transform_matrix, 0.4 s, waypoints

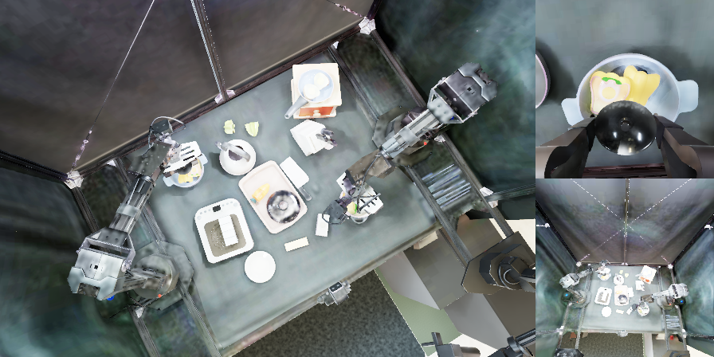R -117 -214 66, -34 -19 -92, -92 -15 37, 54. L 255 232 93, 5 -2 -100, 9 100 -1, 49. Camera -83 119 1127, 16 -10 -98, -49 -87 0
right matrix: 0.207 -0.918 -0.339 -0.117 -0.970 -0.148 -0.192 -0.214 0.126 0.369 -0.921 0.066; gripper: 0.054
left matrix: -0.995 0.088 0.052 0.255 0.087 0.996 -0.019 0.232 -0.054 -0.015 -0.998 0.093; gripper: 0.049

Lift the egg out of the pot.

right matrix: 0.203 -0.919 -0.340 -0.123 -0.969 -0.139 -0.202 -0.220 0.139 0.370 -0.919 0.043
left matrix: -0.995 0.084 0.045 0.251 0.084 0.996 -0.009 0.236 -0.046 -0.005 -0.999 0.075; gripper: 0.005
